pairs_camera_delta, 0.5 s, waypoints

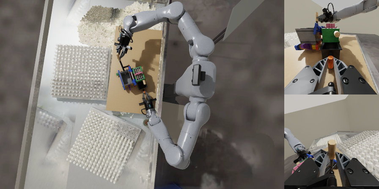R -166 -268 944, -36 93 8, -86 -36 35, 18. L 19 -18 1063, -31 -89 34, 95 -32 3, 14. Camera 1167, 0 -7 -100

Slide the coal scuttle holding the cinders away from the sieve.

R: position x=-1 y=+0 z=+0 rotation rx=-0.1 ry=-0.1 rz=+0.1 grip=-18 | L: position x=+11 y=+36 z=-4 rotation rx=+0.9 ry=+0.0 rz=+0.0 grip=-14
